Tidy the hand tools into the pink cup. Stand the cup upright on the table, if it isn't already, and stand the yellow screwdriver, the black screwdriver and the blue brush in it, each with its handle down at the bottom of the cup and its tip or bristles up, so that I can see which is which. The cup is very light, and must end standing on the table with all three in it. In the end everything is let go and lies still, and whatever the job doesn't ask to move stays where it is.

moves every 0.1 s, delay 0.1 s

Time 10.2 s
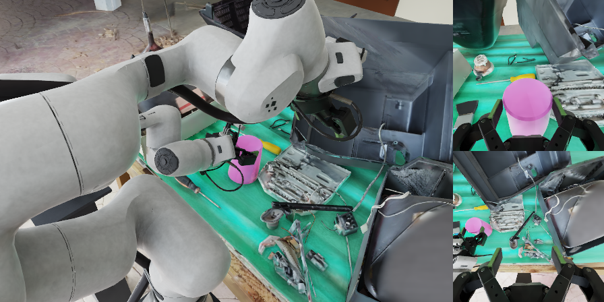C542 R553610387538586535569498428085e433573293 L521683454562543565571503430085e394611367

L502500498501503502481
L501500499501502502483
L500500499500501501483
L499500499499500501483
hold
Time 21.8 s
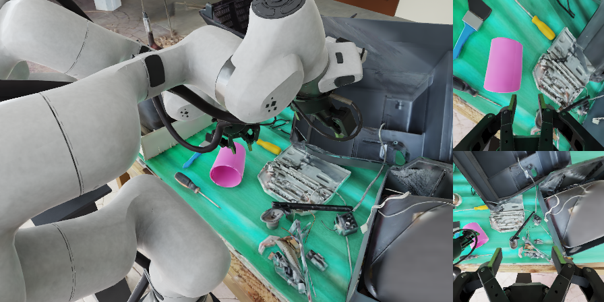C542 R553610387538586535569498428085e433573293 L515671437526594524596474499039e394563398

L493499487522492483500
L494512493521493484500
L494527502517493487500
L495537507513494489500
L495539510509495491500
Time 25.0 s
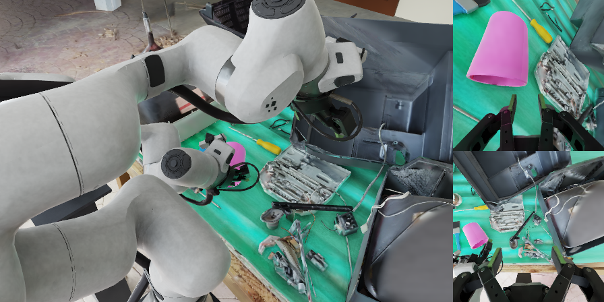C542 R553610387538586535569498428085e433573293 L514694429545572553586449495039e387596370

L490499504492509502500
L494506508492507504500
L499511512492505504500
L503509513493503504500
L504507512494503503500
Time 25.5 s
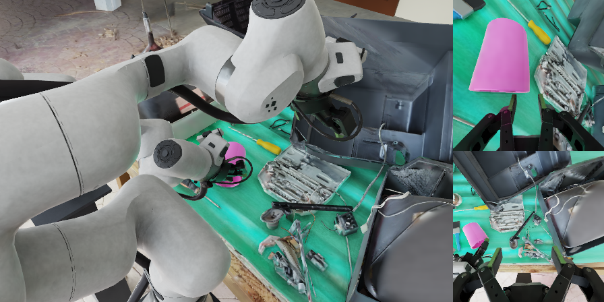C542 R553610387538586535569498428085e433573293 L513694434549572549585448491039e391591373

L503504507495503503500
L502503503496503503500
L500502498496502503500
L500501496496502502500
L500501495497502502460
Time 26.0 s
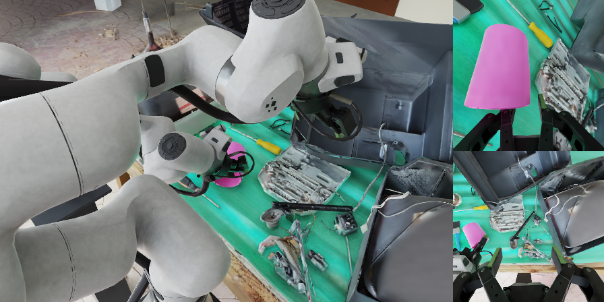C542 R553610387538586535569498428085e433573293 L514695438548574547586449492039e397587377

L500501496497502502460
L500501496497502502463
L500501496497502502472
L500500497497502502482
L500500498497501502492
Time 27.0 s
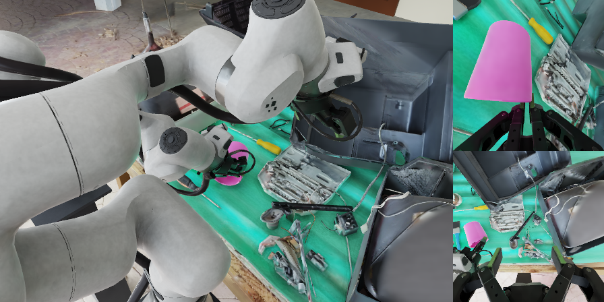C542 R553610387538586535569498428085e433573293 L514695437548576543586450491006e398583380

L499502500
L499502500
L499498500499499500494
L499495501
L500488503494500500494
L500481506489500501494
L501473509482500501494
L503466513476500501494
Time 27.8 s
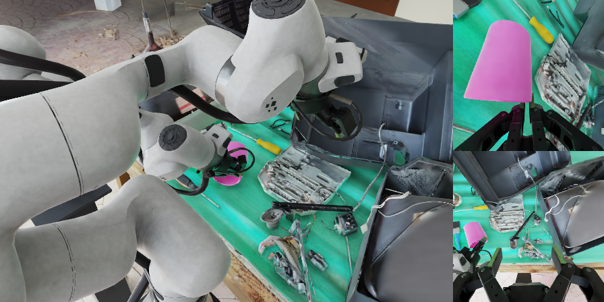C542 R553610387538586535569498428085e433573293 L514694437548578541586450494006e399579384

L504462514472500502494
L504459512469501502494
L504457510469502502494
L502457507468503502494
L501458507469503502494
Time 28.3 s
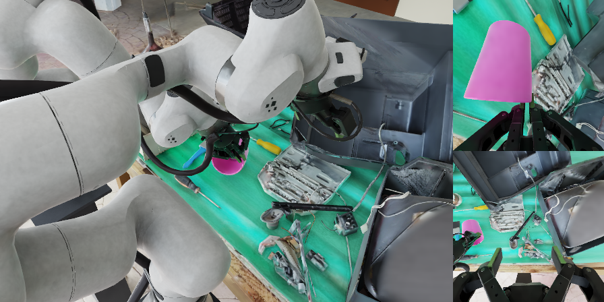C542 R553610387538586535569498428085e433573293 L515682444545588514587453514005e403558415

L501459507470503502494
L503463508470502502494
L505469509471502502494
L508478511472502503494
L509487513474501503494
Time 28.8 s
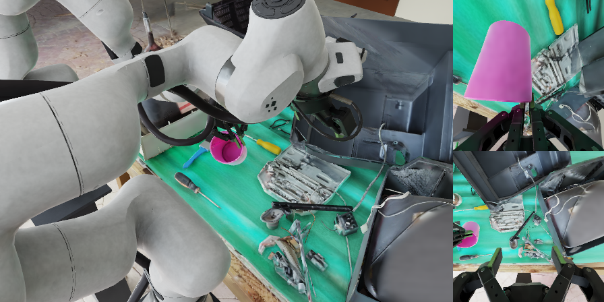C542 R553610387538586535569498428085e433573293 L514673446542589482589464529005e398549438

L510494515475501504494
L511499518476501504494
L512504521476501505494
L513507524477501505494
L513508522485501504494
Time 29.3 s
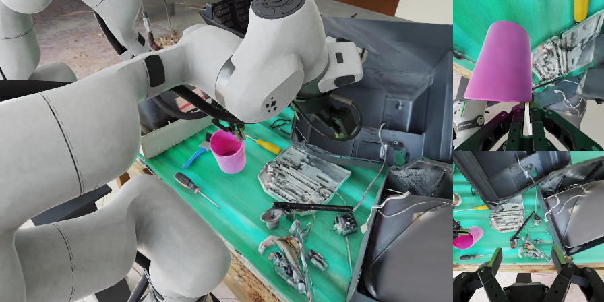C542 R553610387538586535569498428085e433573293 L515670448538578451590481539005e402550442

L512509522487502504494e543522490
L511508518488502504494
L510507518487502504494
L509507520487502504494
L508507522487502505494
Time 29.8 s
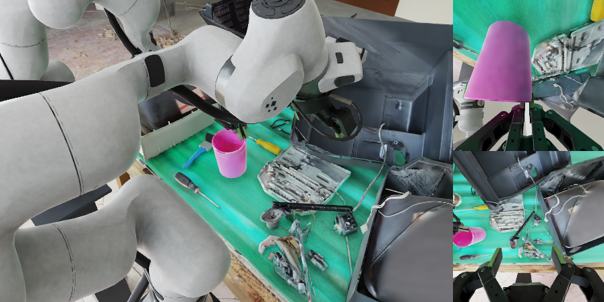C542 R553610387538586535569498428085e433573293 L517671452534566434591495542005e414556441

L507506520490502504494
L506506517492502503494
L505505513493502503494
L504504511495502502494
L503503510498502502494
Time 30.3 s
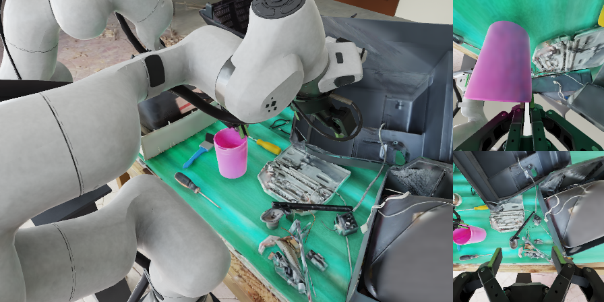C542 R553610387538586535569498428085e433573293 L518673455533559426591502542005e421561443

L503502510
L502501509
L501500509
L500501509
L499501507
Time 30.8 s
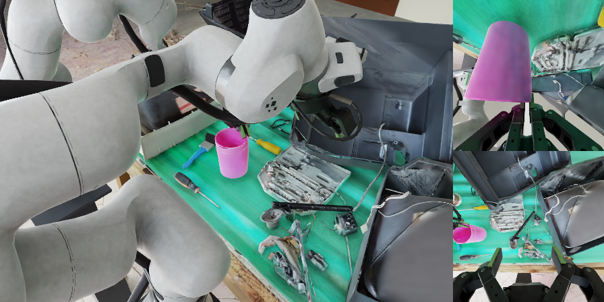C542 R553610387538586535569498428085e433573293 L519673456532558425591503541005e423563443

L499501504
L498501502
L498500500
L497500500
L498499500
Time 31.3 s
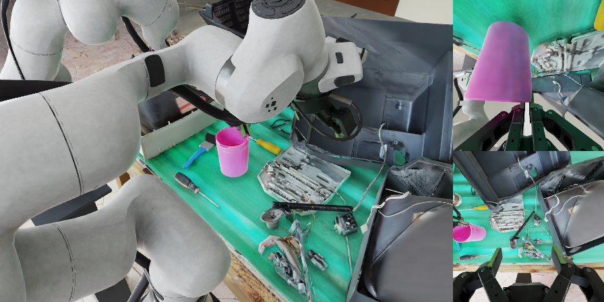C542 R553610387538586535569498428085e433573293 L519674457531559425591504540005e425564444

L498499499
L499499499
L499499498
L499499498
L500499498
hold
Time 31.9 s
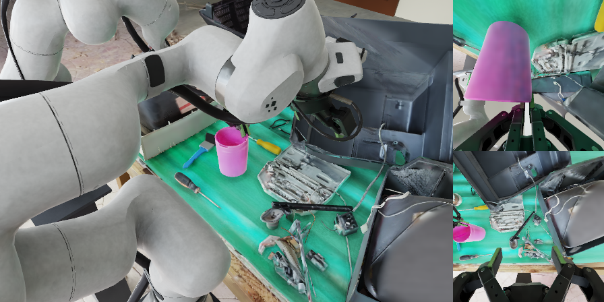C542 R553610387538586535569498428085e433573293 L519674457530559425591504540005e425564443

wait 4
L499501500
L498503500501499500494
L496509499503499501494
L495514499505498501494
L495518499505498502494
L495519499505498501494
L497516501504498501494
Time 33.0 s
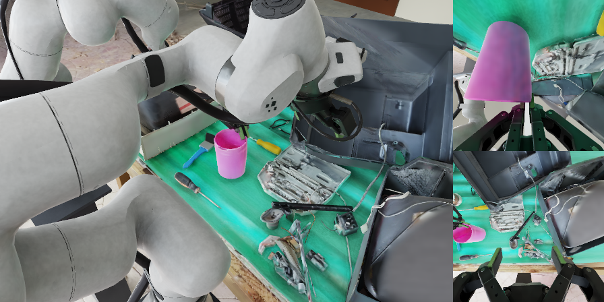C542 R553610387538586535569498428085e433573293 L518677456529562427591505541005e424564442

L498514502503499500494
L500511503
L501509503
L501509503502499499529
L501508503502499499529
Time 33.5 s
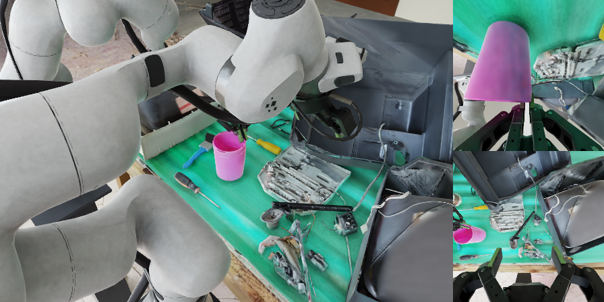C542 R553610387538586535569498428085e433573293 L517678456529563428591505541006e425564442

L501508503502499499528
L501508502502499499519
L501506500501500499510
L501504499
L502502499
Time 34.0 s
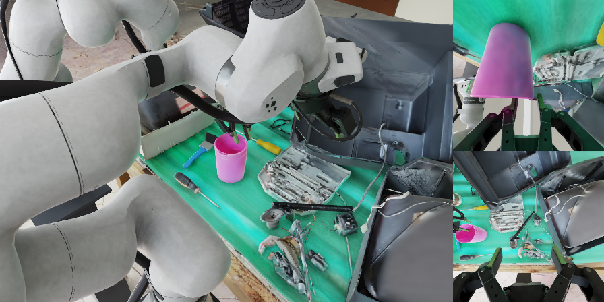C542 R553610387538586535569498428085e433573293 L517680457529564429591505542034e425564442

L502500499
L502499500
hold
hold
hold
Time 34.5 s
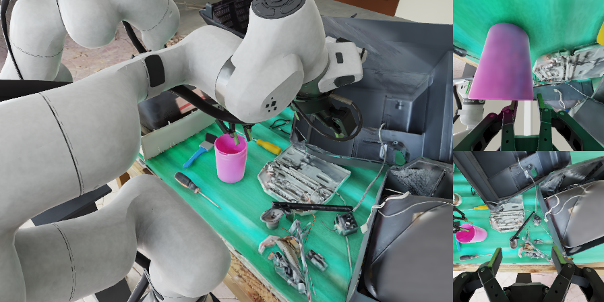C542 R553610387538586535569498428085e433573293 L517680457530564429591504542034e425564442

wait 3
L500496501
L499492502
L498483504
L497474506
L495464505502499502500
L491459503504500505500
L488460495508499510500e463474492
L485463488512498513500e459473489
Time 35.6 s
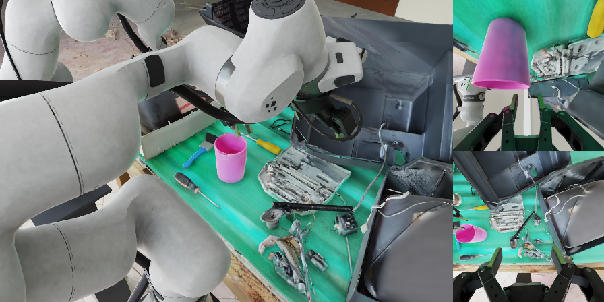C542 R553610387538586535569498428085e433573293 L517671459529566431591503542034e419560441

L483470481515497516505
L480475477517496518505
L479478476518495519500
L478479478519494519500
L479482480519493518500
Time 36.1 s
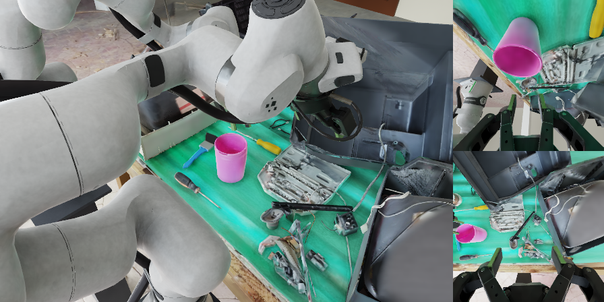C542 R553610387538586535569498428085e433573293 L514663452517583447588511545040e408553437

L479485481519493517500
L479496481520493516500
L479507482521493516500
L480521482522492516500e501504472
L481532483523492516500e510511458
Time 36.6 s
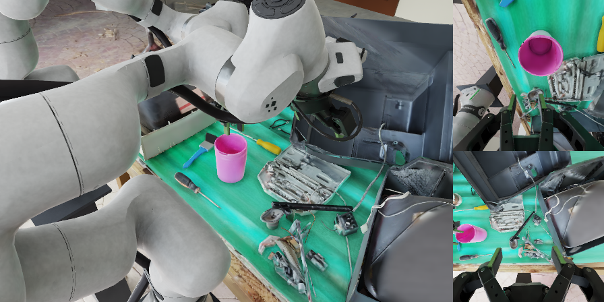C542 R553610387538586535569498428085e433573293 L507660441499596471582518554040e401551434

L487527492518494512500
L488532496520494512500
L488533497522494512500
L490525499519495510500
L490528494521495512500
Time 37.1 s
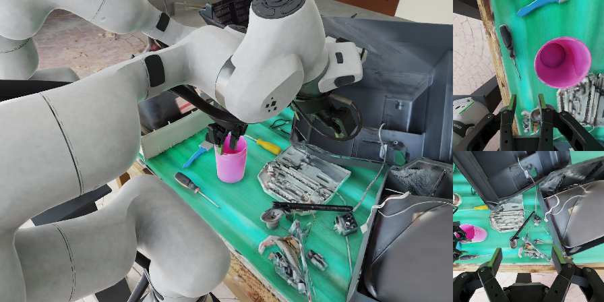C542 R553610387538586535569498428085e433573293 L502672434487598488577518561040e404555422

L490530492523494513500e517533444
L492523496520495511500
L493526494523495511500
L492528492525495512500
L494521495521495510500
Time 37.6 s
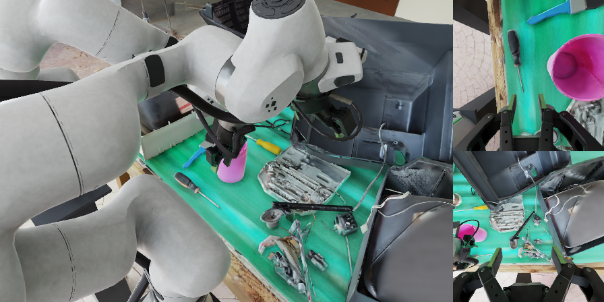C542 R553610387538586535569498428085e433573293 L497683428475597506572515568040e408563408

L494522495522496510500
L494520497521496509500
L494518497521496509500
L497512500517496507500e509532472
L498509501516497506500
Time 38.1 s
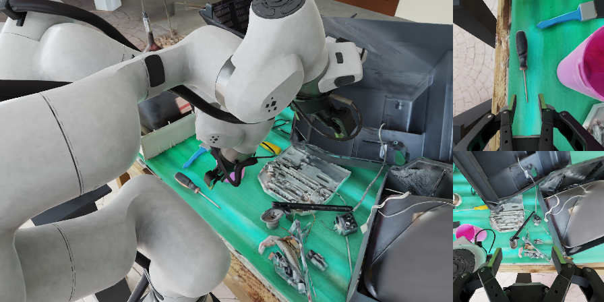C542 R553610387538586535569498428085e433573293 L494693423466592520570510571040e412573397

L499506501515497505500
L498505500514496504500
L498504499513496504500
L498502500512497504500
L499500501511497503500
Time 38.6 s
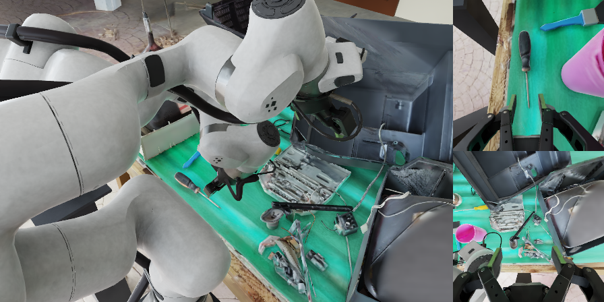C542 R553610387538586535569498428085e433573293 L493698421460587530568506573040e414581391

L499499502510497503500
L499499502510497503500
L499499502510497503500
L500497503509498502500
L500496505508498501500
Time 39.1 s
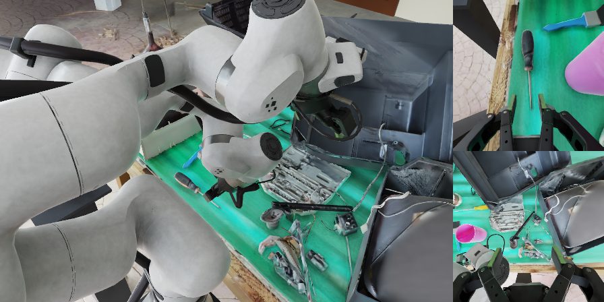C542 R553610387538586535569498428085e433573293 L492700419458584533567504574040e415585389

L500494506507498501500
L500492506507498501500
L500491506507498501500
L500491505507498501500
L501493504505498501500
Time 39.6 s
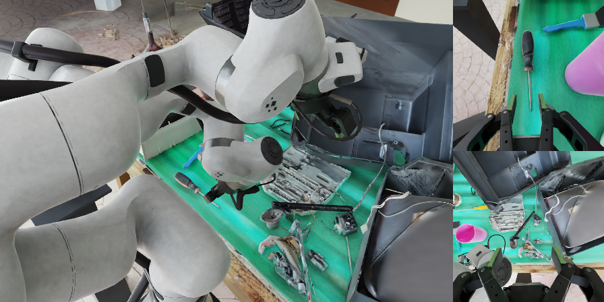C542 R553610387538586535569498428085e433573293 L492700420458583535567503574040e415586388

L501496504503499500500
L501498503
L501499503
L500499502
hold
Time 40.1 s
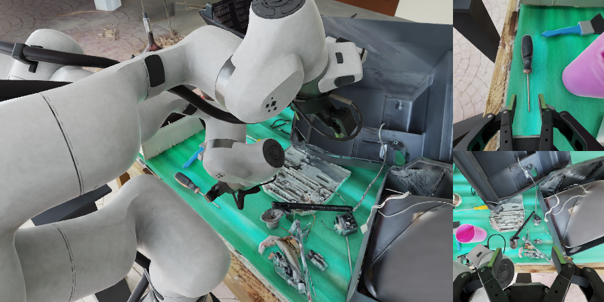C542 R553610387538586535569498428085e433573293 L492699420457582538566500575040e415586388

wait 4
L498504501
L496508503
L492517507
L488526511500500500500
L488532511
L489535509
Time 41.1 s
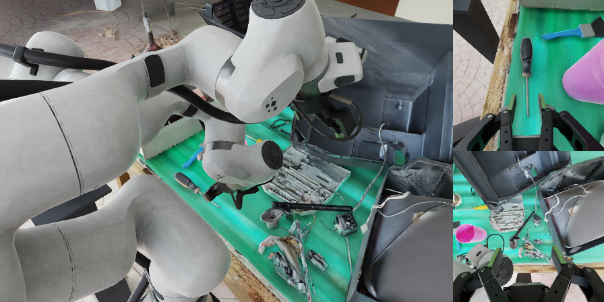C542 R553610387538586535569498428085e433573293 L489702424456580540566499575040e416588387

L493532505497500499500
L497528501496500498500
L500522499496500498500
L501518498496500498500e501507497
L501513497496500498500e500505497
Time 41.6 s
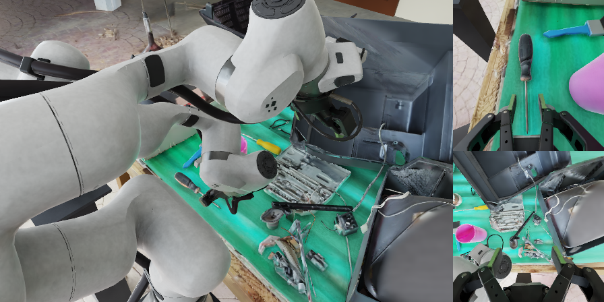C542 R553610387538586535569498428085e433573293 L487709426455580540565499576040e417591386

L502511497496501498500
L503508497496501498460
L503507497497501498460
L503507497497501498462
L504507497497501498472
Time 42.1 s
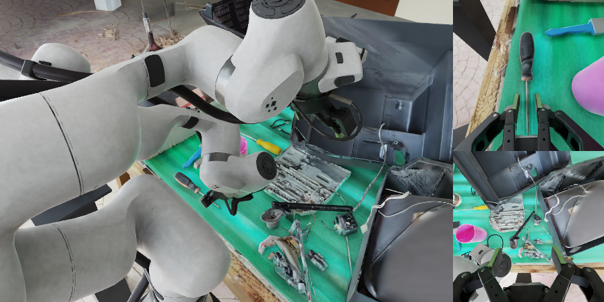C542 R553610387538586535569498428085e433573293 L487711425455580539565499576018e417592386

L503506498497501498481
L501504499498501499491
L500503500499501499495
L500503500499501499495
L500503500500501499495
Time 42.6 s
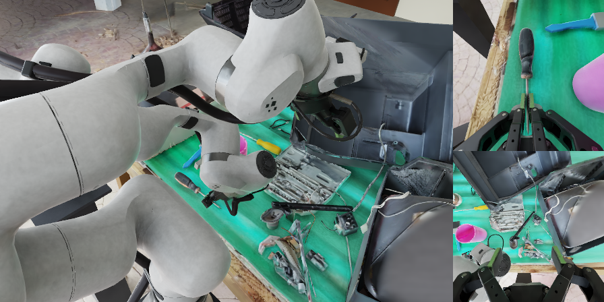C542 R553610387538586535569498428085e433573293 L488712425455581538565501576004e417592386

L500503500
L500503500
L500503500
L500503500
L500499500
L500496500500500498495
L501484501497501497495
L501472501495501496495
L500453501489501494495
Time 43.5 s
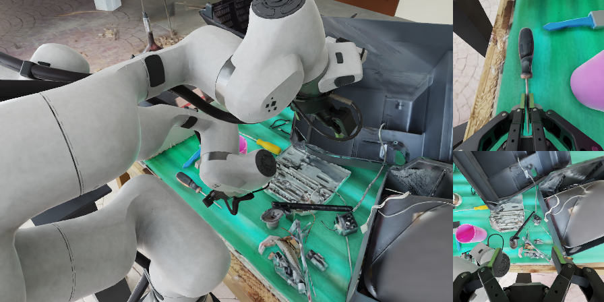C542 R553610387538586535569498428085e433573293 L490710426458583538567500575005e415589386

L497438500485501492495
L494428500479501490495
L491424499476502490495e458422544
L487425498474502490495e455422553
L486428497473503489495
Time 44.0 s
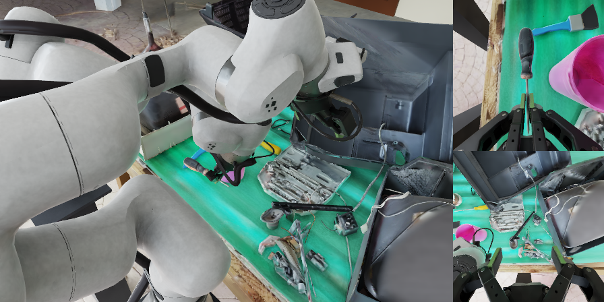C542 R553610387538586535569498428085e433573293 L495689428471592525569502572005e407575393

L487432495473503489495
L487435494473504489495
L488439495473505489495
L489443496474506489495e457461562
L490455498475506490495e465474545
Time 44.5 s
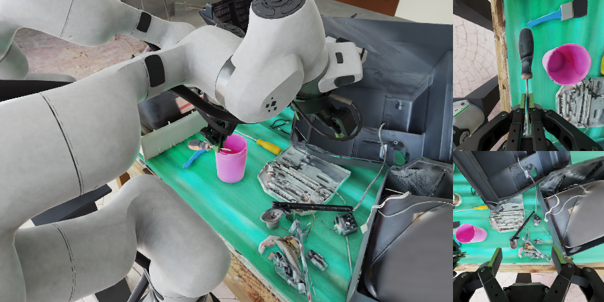C542 R553610387538586535569498428085e433573293 L497660430492600498574508567005e391555410

L494465499476506489495
L497475501478506488495
L499481502480505487495
L500486503481505487495
L500489505481505487495
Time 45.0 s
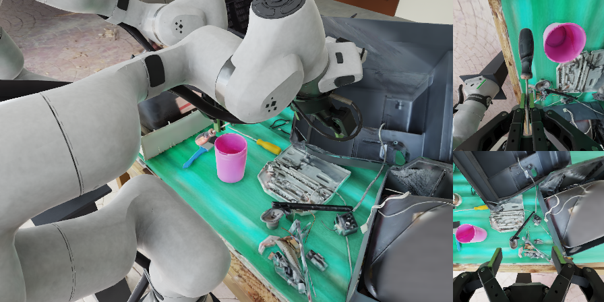C542 R553610387538586535569498428085e433573293 L499645432512593465580512559005e381548422

L501490506482505486495
L502490505481505486495
L502490503481505485495
L502490502480506485495
L501491500481506487495
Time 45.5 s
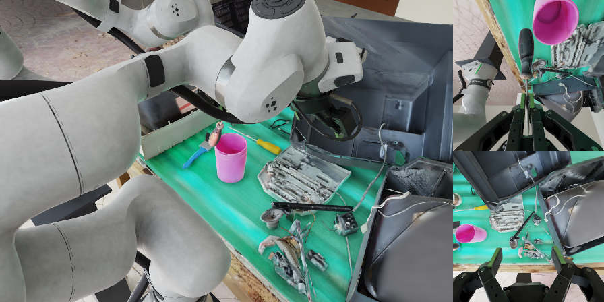C542 R553610387538586535569498428085e433573293 L502640436528580447584506554005e380547426

L500491498482506489495
L499493495486505492495
L497495493489505495495
L495497490492505498495
L494498489494504500495
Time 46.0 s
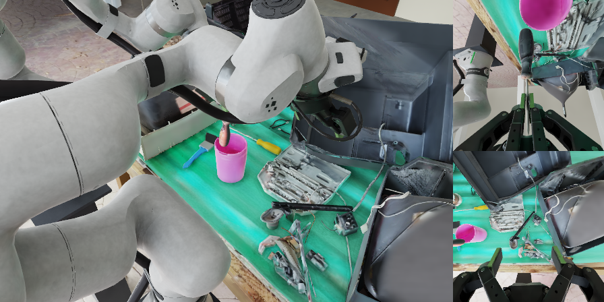C542 R553610387538586535569498428085e433573293 L505637439538565435586501551005e381546432

L493499489495504501495
L493499489496504501495
L492500490496504502495
L492500490496504502495
L494501493497503502495
